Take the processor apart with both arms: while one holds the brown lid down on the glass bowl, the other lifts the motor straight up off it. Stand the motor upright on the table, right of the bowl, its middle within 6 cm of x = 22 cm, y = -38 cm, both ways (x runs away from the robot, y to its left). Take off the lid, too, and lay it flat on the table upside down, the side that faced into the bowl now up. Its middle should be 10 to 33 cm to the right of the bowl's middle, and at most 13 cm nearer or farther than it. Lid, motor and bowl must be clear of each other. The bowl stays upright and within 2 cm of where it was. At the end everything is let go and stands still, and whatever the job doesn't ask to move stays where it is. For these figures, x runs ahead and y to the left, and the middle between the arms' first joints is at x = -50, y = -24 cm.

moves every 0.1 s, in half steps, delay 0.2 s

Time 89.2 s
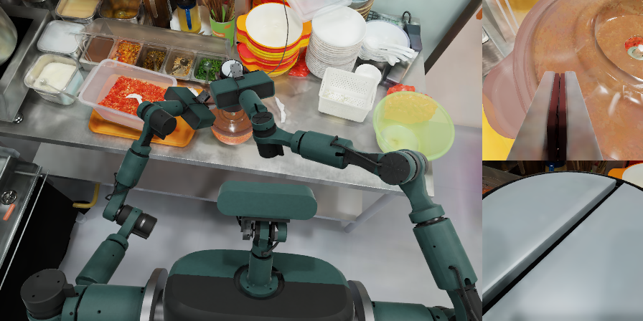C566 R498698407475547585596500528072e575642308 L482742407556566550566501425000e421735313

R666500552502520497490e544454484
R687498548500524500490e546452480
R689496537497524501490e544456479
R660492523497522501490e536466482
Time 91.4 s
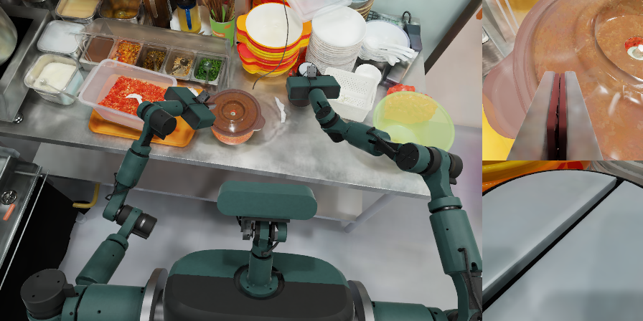C566 R558735435497548588600499503073e595661320 L482742407556566550566501425000e421735313

R498506499 L500492500
R497514501 L500482500
R497518501 L496480502
R498518499 L495480509501500503500
R498516499 L492490514500500507500
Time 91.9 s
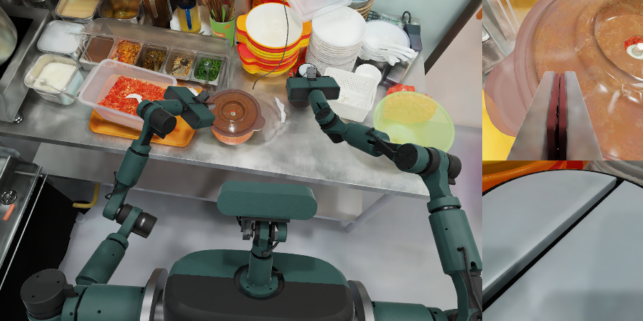C566 R559737436498548588600499503073e595662321 L481741407555567550566501425000e421734314

R500514500 L489496515500500507500
R500512500 L491498511
R500508500 L492498509501500505500
R500508500 L492498509501500505500
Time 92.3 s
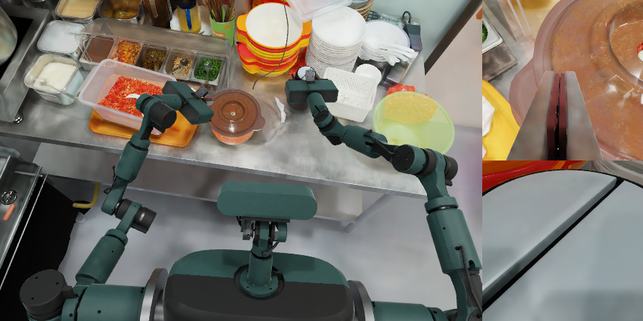C566 R558740435497548588600499503073e595665321 L480739409552569550566504425000e421731317

R500508500 L494498510501500505500
R498508499 L495498509
R497506501 L495498509501500503500
R500506500 L494498506
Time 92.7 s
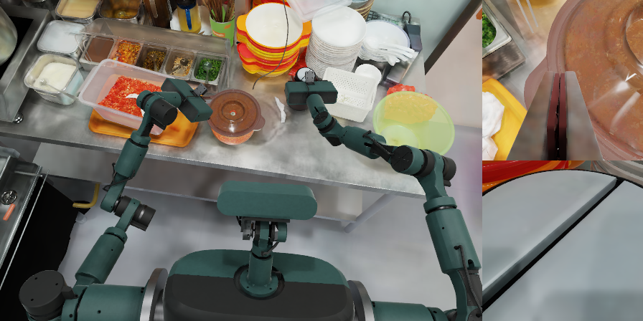C566 R558742435497548588600499503073e595666321 L478739411550571550566506425000e420729318

R500506500 L496498507501500503500
R500504500 L496498507
R502504501 L497498505501500503500
R500504500 L497498505
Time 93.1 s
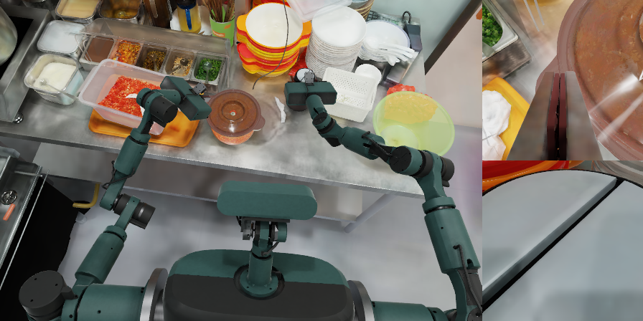C566 R558742436498548588600500503073e594667322 L477739413548572550566508425000e420728319

R500504500 L498498503
L498498503501500503500
L498498503
L498498503
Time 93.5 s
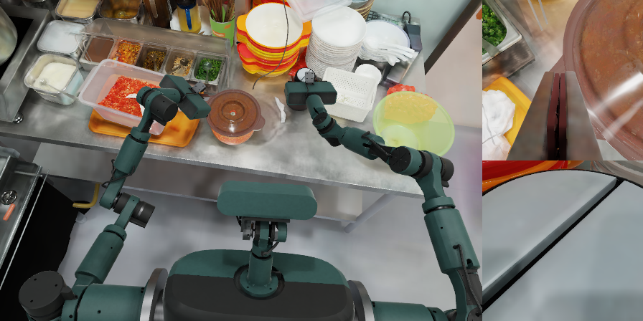C566 R558743436498547588600500503073e594668322 L476739413547573550566509425000e420727319

L498498503
L497498505501500503500
L497498505
L498498503
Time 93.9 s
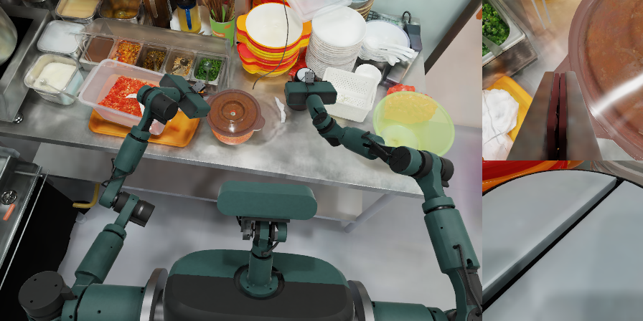C566 R558743436498547588600500503073e594668322 L476739414546573550566510425000e420726320

L498498503501500503500
L498500503
L498498503
hold
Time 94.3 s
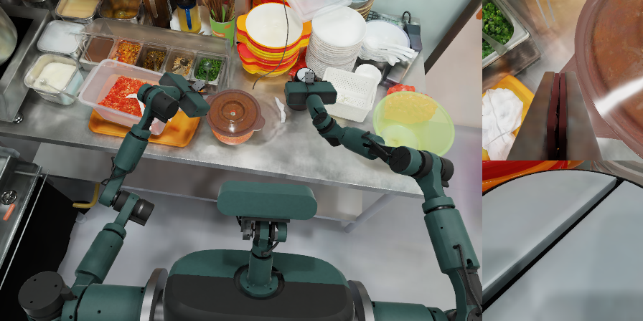C566 R558743436498547588600500503073e594668322 L475739415545574550566511425000e420725321

hold
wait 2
R498500499500500500515
R500500500500500500515
R500500500499502502510
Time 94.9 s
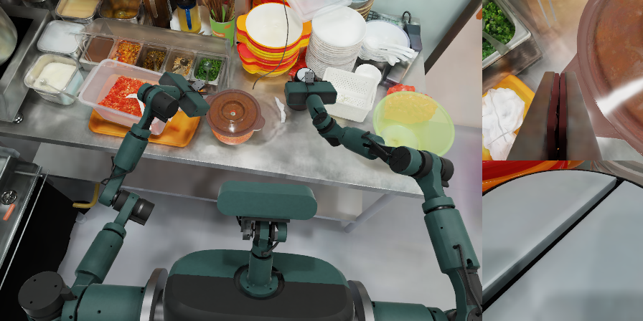C566 R558742436498547588600500503075e594668322 L475739415544574550566512425000e420725321

hold
hold
hold
R500492493
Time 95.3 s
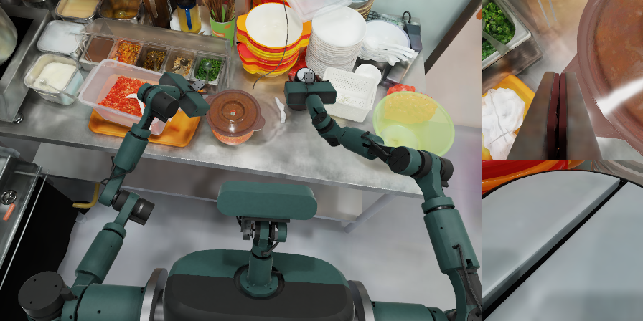C566 R558742436498547588600499503087e594667322 L475739415544574550566512425000e420725321

R501480487
R501480487
R503480488
R501478487
R501478487
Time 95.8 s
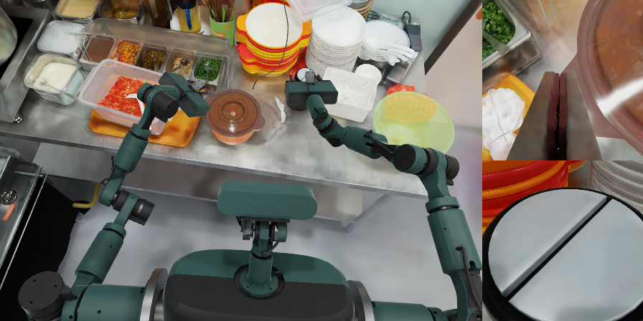C566 R558739434498547588600499503087e595663321 L475739415544574550566512425000e420725321

R501478487
R501478487
R501480487
R501478487
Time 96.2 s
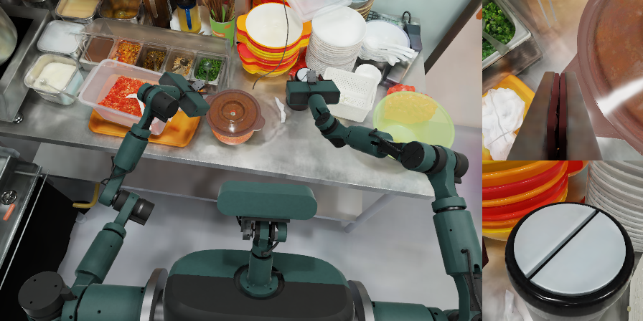C566 R558734431498547588600499503087e596657320 L475739415544574550566512425000e420725321

R502476485
R502484489
R499494497
hold
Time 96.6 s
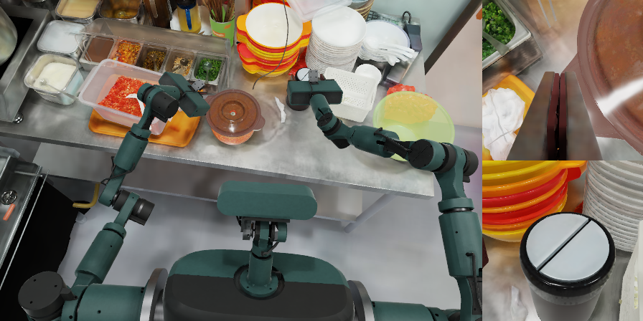C566 R558730428498547588600499503087e597652318 L475739415544574550566512425000e420725321

hold
hold
R495498493501496494500e501496498
R478492471507486476500e492484493
R458484445511474458500e478470485
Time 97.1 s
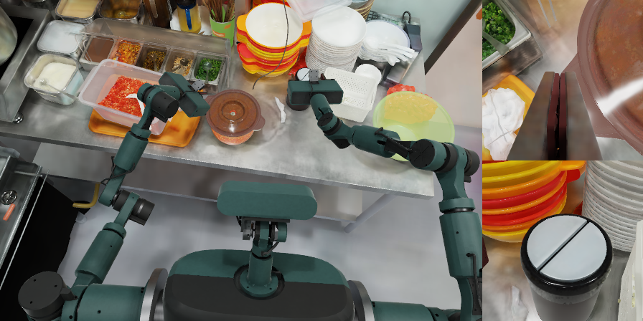C566 R558729427498547588600499503087e597651317 L475739415544574550566512425000e420725321

R442478425514464444500e470458476
R440474412518460437500e466456471
R442474404520460438500e467456469
R451474409520464445500e469462470
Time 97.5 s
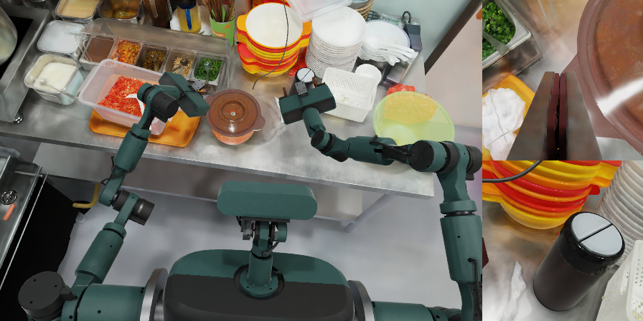C566 R549726414494540591590463522087e593645314 L475739415544574550566512425000e420725321

R464480426518470457500e476470474
R479488456510482475500e484482484
R493496484503494490500e494492494
hold
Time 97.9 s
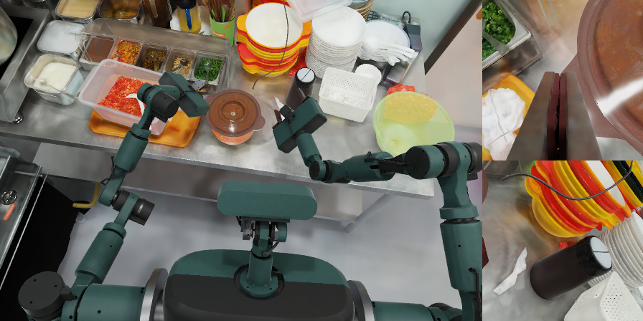C566 R539721397484532593563431535087e587638309 L475739415544574550566512425000e420725321

hold
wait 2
R484504491502494492500e486502496
R447520467508478466500e449504484
R408536440515460437500e406508467
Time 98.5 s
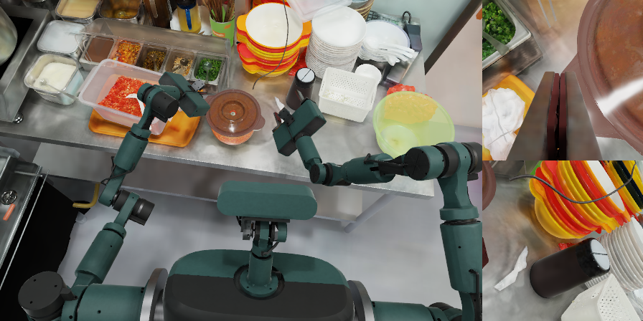C566 R538721395483531593560428535087e584637307 L475739415544574550566512425000e420725321

R388544422522450422500e386514450
R390544415524448422500e384518440
R413538427524456435500e405518441
R446524453517472459500e441514459
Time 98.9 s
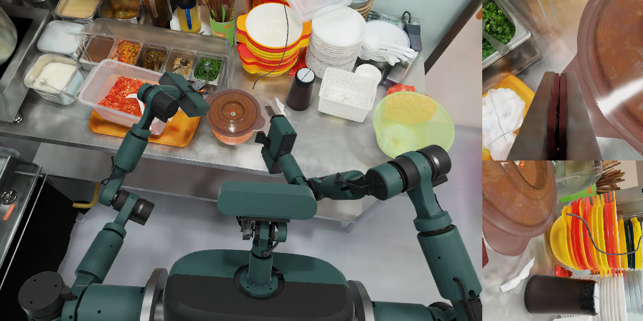C566 R519728382469530590507406534087e567639300 L475739415544574550566512425000e420725321

R480508482506488485500e477506484
R498500496
hold
hold
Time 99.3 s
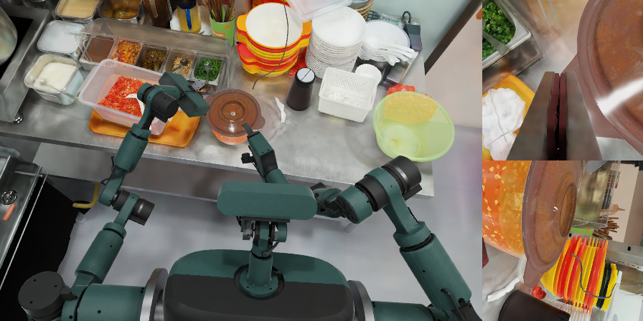C566 R509733373461531587478405523087e555641293 L475739415544574550566512425000e420725321

hold
L499504502
L499506502
L497506501
L497506501
L500506500
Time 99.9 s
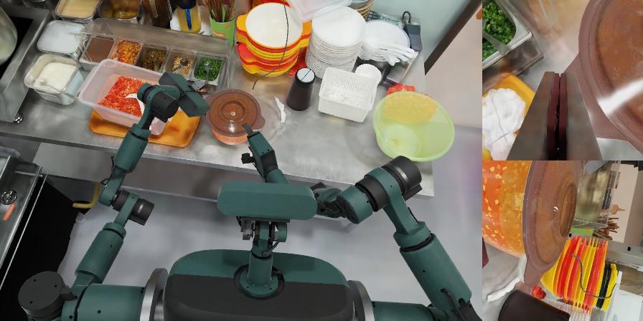C566 R509733373461531587477405523087e555641293 L474740415544574551565512425000e420725321

hold
L498504499
L499504502
L499504502
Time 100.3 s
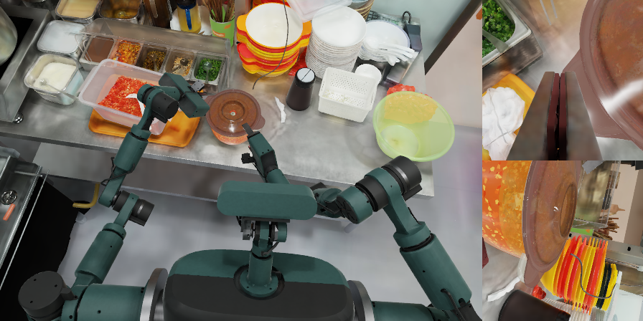C566 R509733373461531587477405523087e555641293 L474741415544574550565512425000e420726320

L500504500
L500504500
L500506500
L500504500
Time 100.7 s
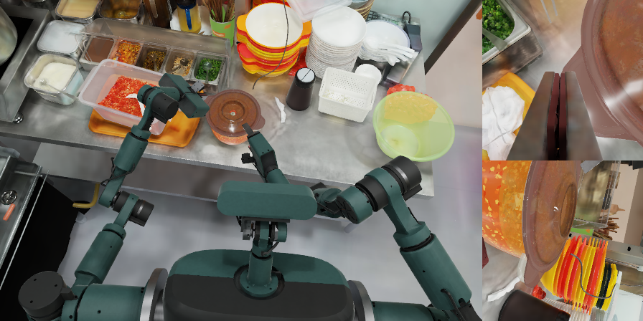C566 R509733373461531587477405523087e555641293 L474742416544574551565512425000e420726320

hold
L498504499
L498506499
L500506500
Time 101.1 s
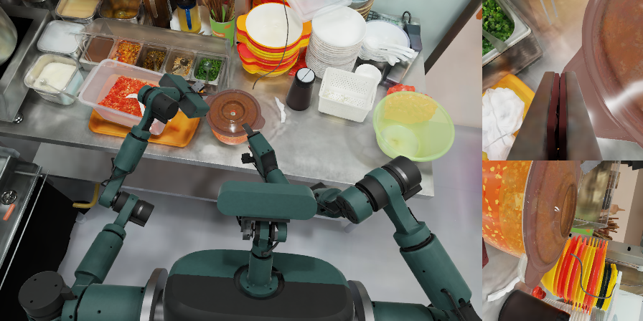C566 R509733373461531587477405523087e555641293 L474742416545574551565512425000e420726320

L500504500
hold
hold
hold
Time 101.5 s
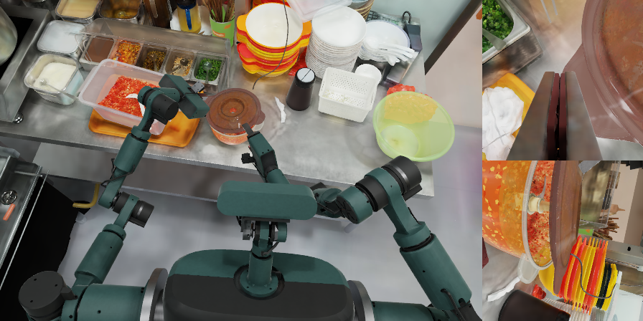C566 R509733373461531587477405523087e555641293 L474742416545574551566512425000e420727320

hold
R499506506506500501481
R497510512511500504481
R497514512510500506473
R497512512510500506478
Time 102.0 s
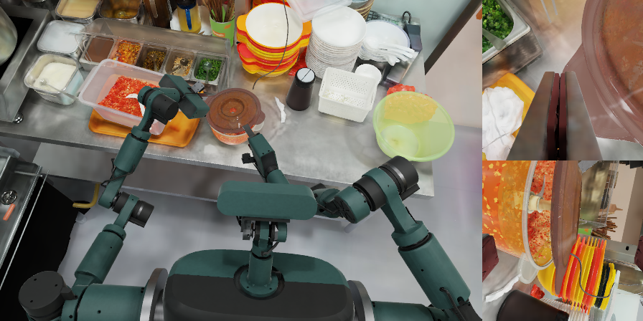C566 R509733374461528588478405520073e555644294 L474743416545574551566512425000e420727320

R497512512510500506473
R497510512509500505478
R498508508505500503492
R496506507503500502488
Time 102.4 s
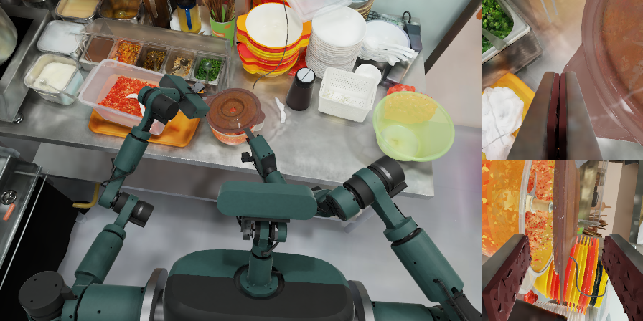C566 R509736377460519590483402513036e554652297 L474743416545574551565512425000e420727320

R497504510503500502489
R497504510503500502495
R499504506
R499502506
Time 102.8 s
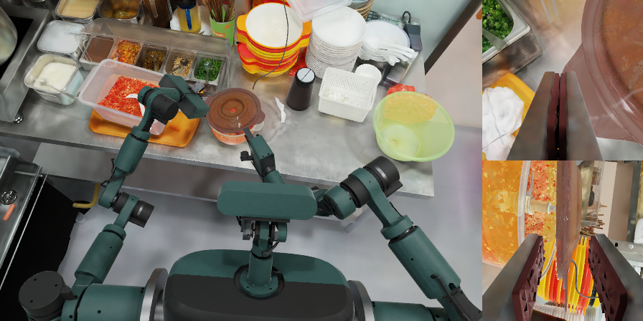C566 R508737379459515590485402510023e553655299 L474743416545574551565512425000e420727320

R496500507
R496502507
R496502507
R499502506
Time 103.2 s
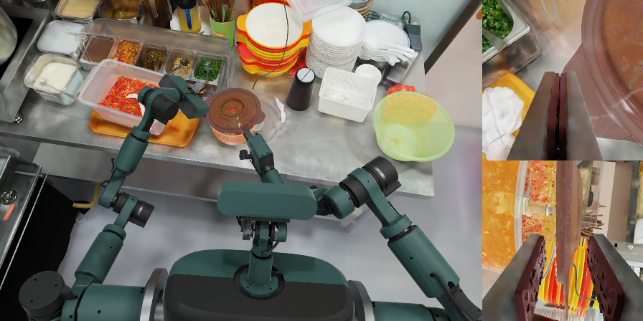C566 R507737380459514590485402509022e553657299 L474743416545574551565512425000e420727320

R499500506
R498500503
R498500503
R499502506
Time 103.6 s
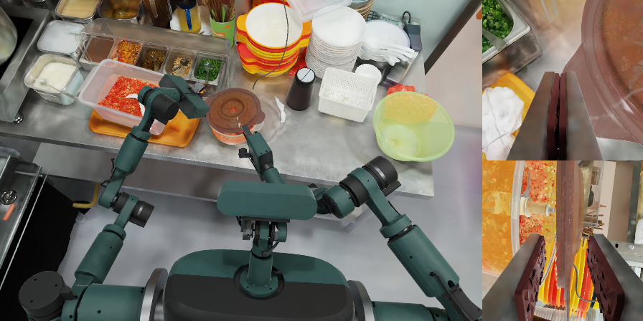C566 R507737382459514590485402509022e554657300 L474743416545574551565512425000e420727320

R497502505
R497500505
R497500505
R497502505
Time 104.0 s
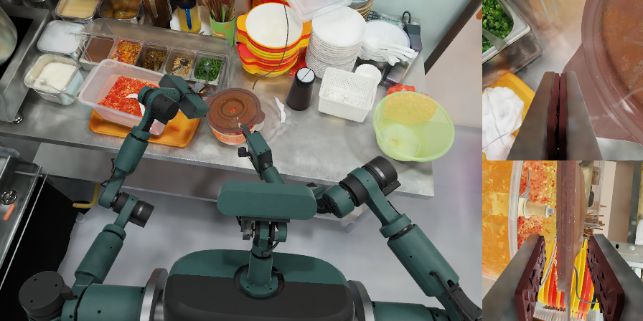C566 R506737383459514590485402509022e554658300 L474743416545574551565512425000e420727320

R499500506
R500500504
R499500502501500498479
R500500500501500498479
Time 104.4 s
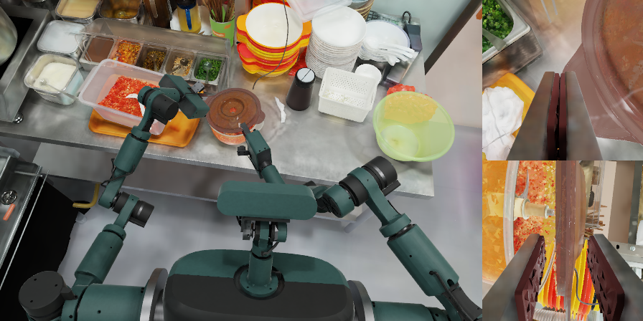C566 R506738384459514590485402509022e554658300 L474743416545574551565512425000e420727320

R500500500500500500493
R500500500500500500493
R500500500500500500493
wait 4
L498490499
L496478500
R501498494503500506493 L493474500
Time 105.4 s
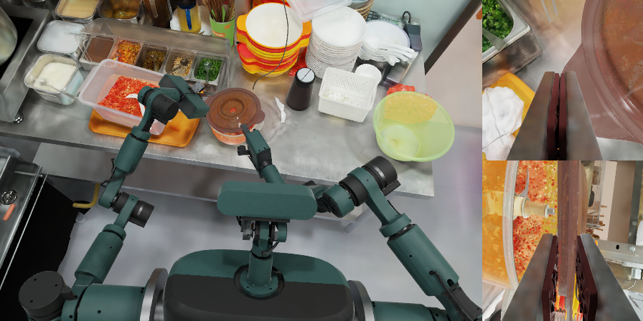C566 R506738384459515590484402509008e554659300 L474743416544574551565512425000e419727320

R504494486506500513493 L490472501
R503496490503500506493 L496484500
R503490495 L493490500
R502482492 L486488501
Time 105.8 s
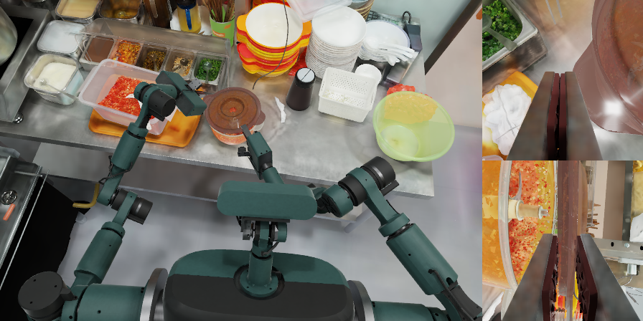C566 R506737383459510591489401506008e554660301 L472738416544574551565512425000e419725321

R501480494 L486490501
R502478492 L487486499
R502476492 L486482501
R501482494 L490486501
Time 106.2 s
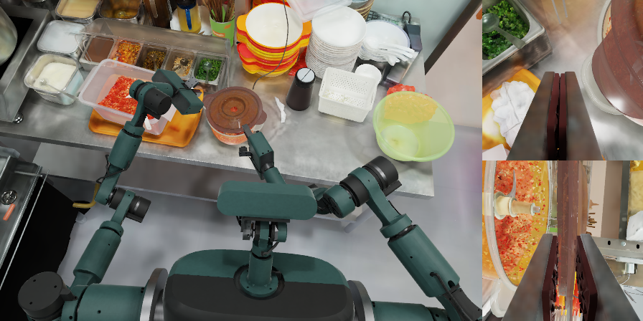C566 R507733381459510591489401506008e554657299 L469737416544574550566512425000e417724322

R501482494 L493484500
R502476492 L493478500
R501482494 L496482500
R501494498 L497490501
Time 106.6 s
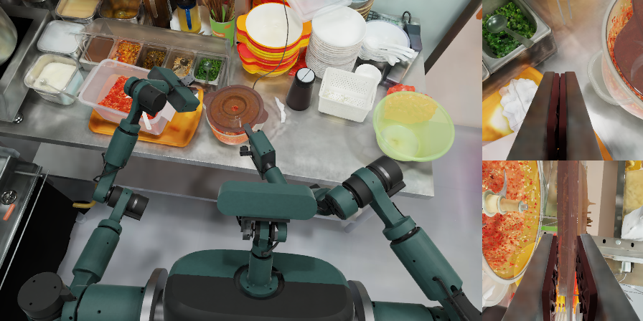C566 R508729380459510591489401506008e554652298 L467733416544574550565512425000e416723323

L499494502
L500494500
L500494500
L500494500
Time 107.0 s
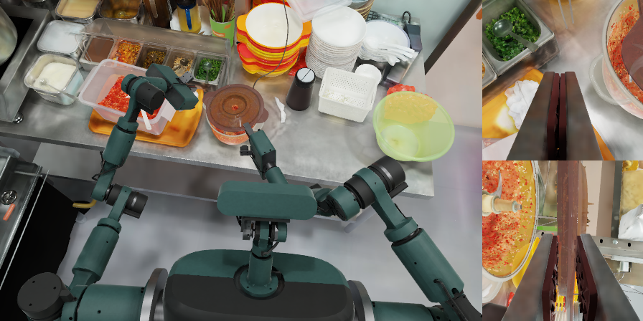C566 R508728379459510591489401506008e554651297 L467731416544574551565512425000e416721323

L500494500
L500494500
L500494500
L500494500
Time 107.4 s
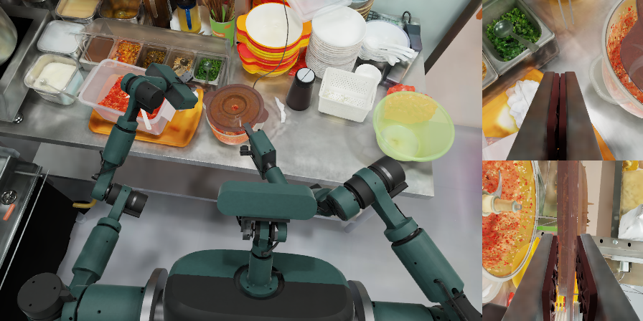C566 R508728379459510591489401506008e554651297 L466730416544574551565512425000e416721324

L500494500
L499494502
L499496502
hold
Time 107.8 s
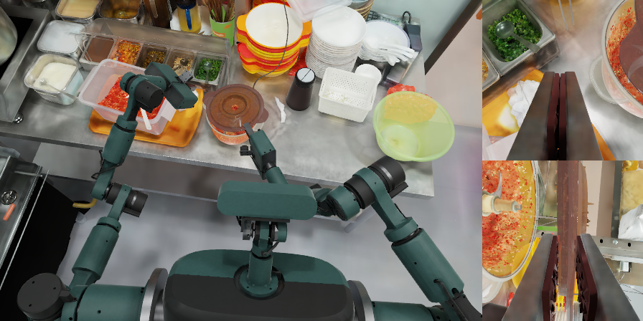C566 R508728379459510591489401506008e554651297 L466729416544574551565512425000e416720324

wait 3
R503500499500500504493e502502504
R509502496496504514493e507504508
R517506491491506523493e513506514
R526508487489508535493e518510522
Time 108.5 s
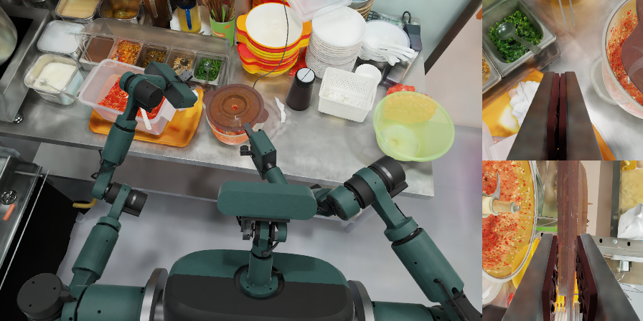C566 R508727379459509591492401507008e554651297 L466729416544574551565512425000e416720324

R537510484487512546493e523516527
R543512481484516551493e529518530
R550510478483518557493e534520533
R554508474485518563493e536524534
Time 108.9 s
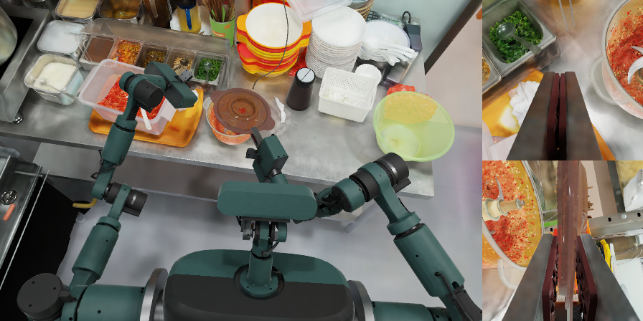C566 R514729376464506593522404515008e558654302 L466729416544574551565512425000e416720324

R560506472486520564493e537528535
R564504470488522565493e540530535
R566504469488522565493e541532533
R565500471492522562493e542532531
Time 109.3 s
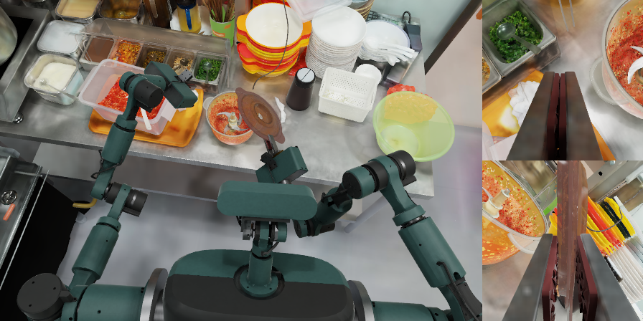C566 R526730370476502597567428519008e566659309 L466729416544574551565512425000e416720324

R564498470495522557493e540534527
R561498471497520554493e537534524
R557496473498518547493e535530520
R549496475499516541493e532526516
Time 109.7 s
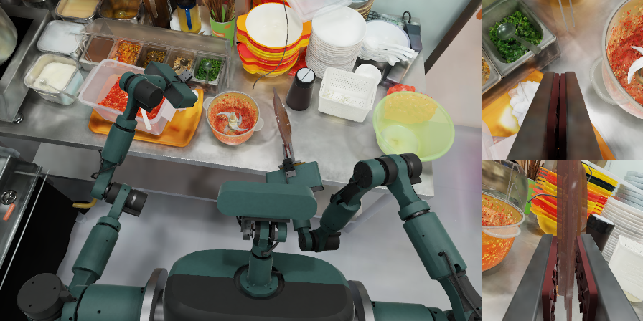C566 R540730363491500600594468508008e574666315 L466729416544574551565512425000e416720324

R539494481502514533493e525524512
R529496486500510523493e518516508
R518498492499506513493e511508504
R506500497e503504502
